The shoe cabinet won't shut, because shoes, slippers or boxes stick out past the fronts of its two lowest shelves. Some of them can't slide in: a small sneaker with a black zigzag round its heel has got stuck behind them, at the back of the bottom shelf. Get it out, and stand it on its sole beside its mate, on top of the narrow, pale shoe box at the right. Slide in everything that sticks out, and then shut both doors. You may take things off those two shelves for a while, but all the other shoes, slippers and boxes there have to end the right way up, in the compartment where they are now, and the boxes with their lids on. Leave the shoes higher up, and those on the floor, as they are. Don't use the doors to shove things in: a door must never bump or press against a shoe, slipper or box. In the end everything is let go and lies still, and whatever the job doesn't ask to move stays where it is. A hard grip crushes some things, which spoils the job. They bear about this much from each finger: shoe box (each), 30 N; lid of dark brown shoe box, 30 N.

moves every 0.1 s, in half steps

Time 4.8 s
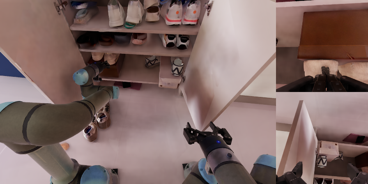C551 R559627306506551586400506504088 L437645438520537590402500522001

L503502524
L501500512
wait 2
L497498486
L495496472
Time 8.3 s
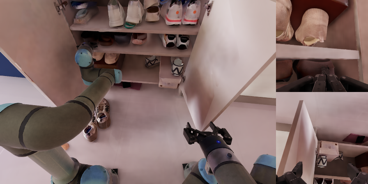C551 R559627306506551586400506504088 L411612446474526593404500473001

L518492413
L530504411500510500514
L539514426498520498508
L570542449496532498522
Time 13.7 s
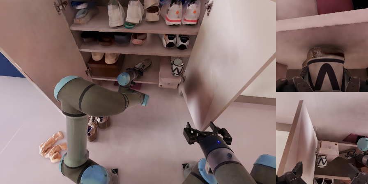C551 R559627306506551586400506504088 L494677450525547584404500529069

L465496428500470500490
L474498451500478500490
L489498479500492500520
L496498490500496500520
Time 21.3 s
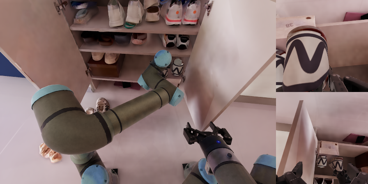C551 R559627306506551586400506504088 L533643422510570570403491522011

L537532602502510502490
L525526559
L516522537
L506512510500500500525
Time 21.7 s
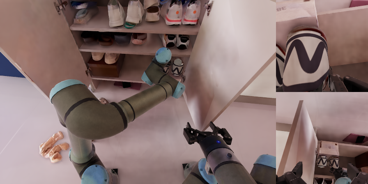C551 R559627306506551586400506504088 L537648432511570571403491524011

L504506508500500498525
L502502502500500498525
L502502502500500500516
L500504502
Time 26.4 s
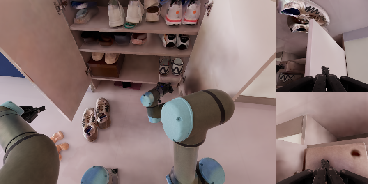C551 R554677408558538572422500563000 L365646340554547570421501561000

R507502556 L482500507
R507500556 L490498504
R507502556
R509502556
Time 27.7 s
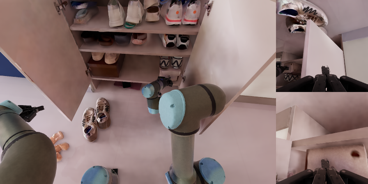C551 R555676421558538572422500563001 L363646341554547570421500561000

R479474391500492500507
R476464361500486500519
R477462357500482502507
R481458349500482502524
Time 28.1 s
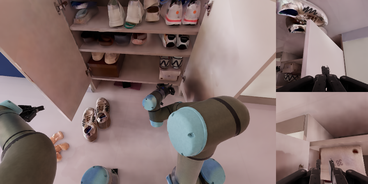C551 R551671397551539577417500556019 L363646341554547570421500561000

R485456349500484502513
R495454350500490500525
R505452352500492500514
R517450353500498500525
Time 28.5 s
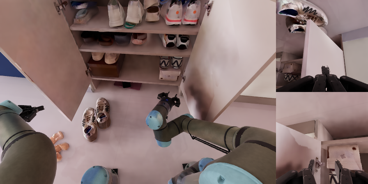C551 R551663370546539580413500550045 L363646341554547570421500561000

R525448353500502500514
R531448355502504502526
R533446355502504502515
R545446360502508500524
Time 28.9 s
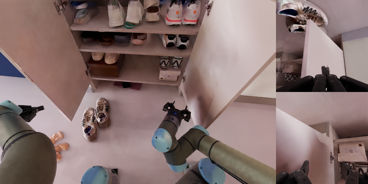C551 R556654343547539579414500552069 L363646341554547570421500561000

R554446366502512500516
R542464416502510500511
R559466427502516502506
R581464428500524500505
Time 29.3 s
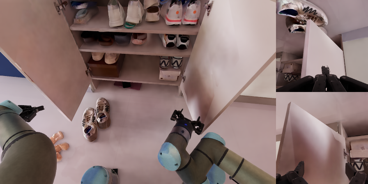C551 R566647326554539574419500559085 L363646341554547570421500561000

R608456421504530500505
R603464441504528498500
R578478466502522498500
R553486476500516500500
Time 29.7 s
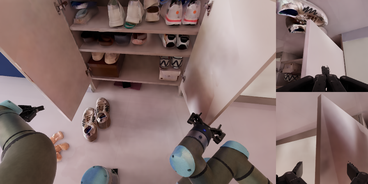C551 R583641316566538565430500571087 L363646341554547570421500561000

R522494491500506500500
R508496496
hold
hold
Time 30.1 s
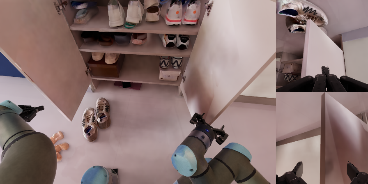C551 R584641315567538564431500572087 L363646341554547570421500561000

hold
hold
R507500516
R513500531
R525502555
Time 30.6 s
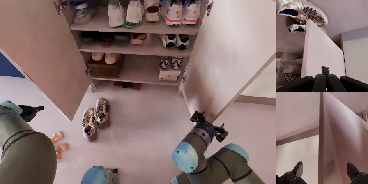C551 R586640319567537564431499572087 L363646341554547570421500561000

R529500569
R519500563
R502500544500496500500
R481502517500492500500
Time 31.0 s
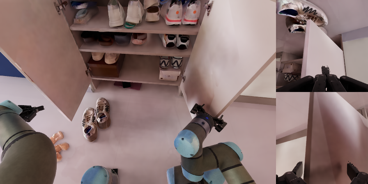C551 R588640329566537565430499572087 L363646341554547570421500561000

R476500505500492500500
R464502496498490500500
R464498496500492500500
R456498496500490500500
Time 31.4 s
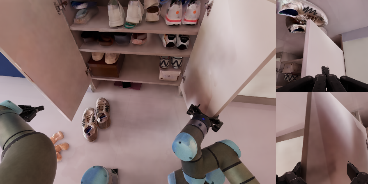C551 R582641328562538568426500567087 L363646341554547570421500561000

R450500498500490500500
R438500497500486500500
R432500499500486500500
R410498500500482500500
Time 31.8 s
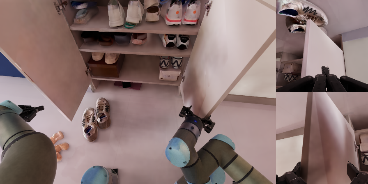C551 R571641328557538573421500561087 L363646341554547570421500561000

R394498503500480500500
R363498512502472500500
R349500519502470500500
R336500532500474500500
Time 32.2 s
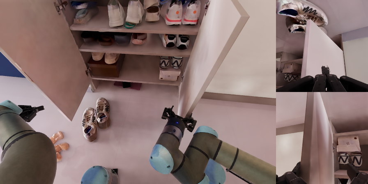C551 R547640330544537582412500547087 L363646341554547570421500561000

R340500543500482502500
R343500559500488500500
R347502567500488500500
R354500581500488500500
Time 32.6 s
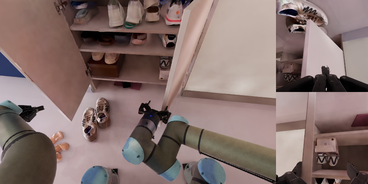C551 R519640341537537585408500539087 L363646341554547570421500561000

R360500592500488500500
R371500604500488500500
R379500612500488500500
R390502625498490500500
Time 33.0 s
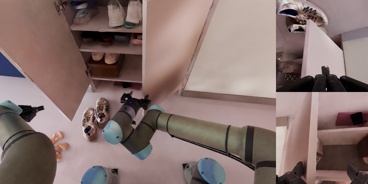C551 R496640360530537588405499532087 L363646341554547570421500561000

R398502633498494500500
R413502642500496500500
R423500647
R439500653500496500500 L513500513
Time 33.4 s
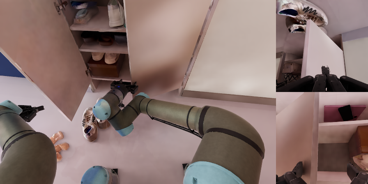C551 R480640385527537589405499530087 L363646341554547570421500561000

R447500658498496500500 L525500525
R463502654500494498500 L544502544
R473502649 L552502552
R486502621500496500500 L552502540
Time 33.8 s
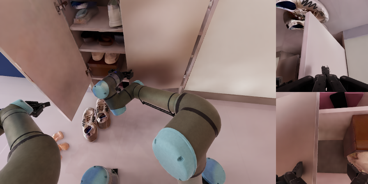C551 R473641412525537589404500527087 L370646349554547570421500561000

R493500602 L545500520
R499500570 L538502502500498500500
R501500556 L536502496
R502500536 L540502494500496500500
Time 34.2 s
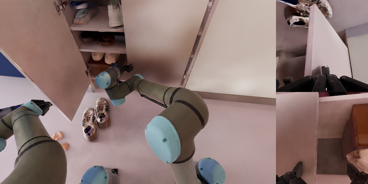C551 R473641425524538589404500526087 L377646349553547570420500560000

R503500530500498500500 L544500494500496500500
R496494500 L556502495498494500500
R491486476 L562502493498494500500
R494480450500496500500 L584502496500492498500
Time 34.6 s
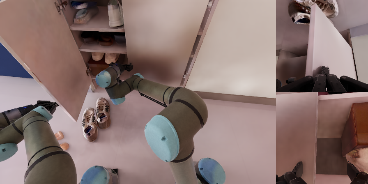C551 R472640425523538590403500525087 L387646348551547572418500557000

R503476444500494500500 L602502499500490500500
R543486440498486500500 L634502508500488500500
R577494440498482500500 L651502517500486500500
R619502433498478500500 L663502532500486498500
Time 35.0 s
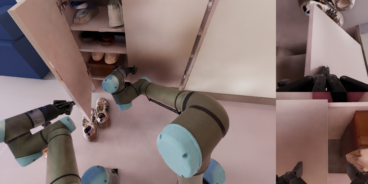C551 R481638414516539591401500517087 L411646350545547576414500551000

R631502430498478502500 L662502542500486498500
R640504426498478502500 L656500557500490500500
R640506426496478502500 L653502567500492500500
R640506426498478500500 L644502585500494500500
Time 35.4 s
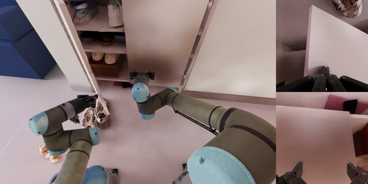C551 R506639401503541591400500503087 L439646361540547579411500545000

R639504428498478500500 L640502593498494498500
R623504436498480500500 L629502606498494500500
R611502443498484500500 L625502614500494500500
R576502461498488500500 L610502625500492500500
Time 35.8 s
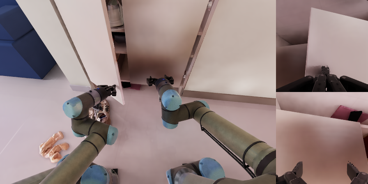C551 R527640390492542590400499491087 L462646380537547580409500541000

R551502472500492500500 L602504633500492500500
R521500489 L586502636500494500500
R508502494 L576504636500494500500
L553502615
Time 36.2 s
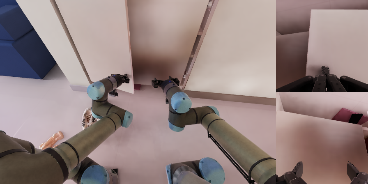C551 R532641388490542590401499489087 L477646404533547582407500538000

L540502596498496500500
L523502569
L517504555500498500500
L510504537
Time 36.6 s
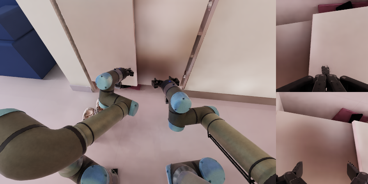C551 R532641388490542590401499489087 L481646417532547582407500536000

L509504528
L498492500500498500522
L491486476500498502522
L477466437500498502540
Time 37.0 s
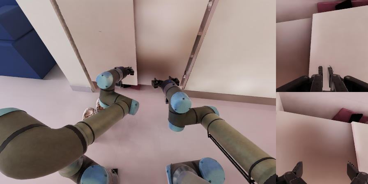C551 R532641388490542590401499489087 L481644416531547583406500535018

L470456419498500500540
L473460427498500500540
L482474449500500500540
L493492478500500500540
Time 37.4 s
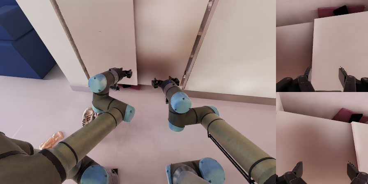C551 R532641388490542590401499489087 L477637405531547583406500535063

L496498490500502500530
L500504500498502500519
L500502500500500500507
hold
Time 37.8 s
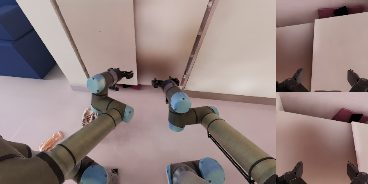C551 R532641388490542590401499489087 L476637404531547583406500535088

hold
hold
hold
hold
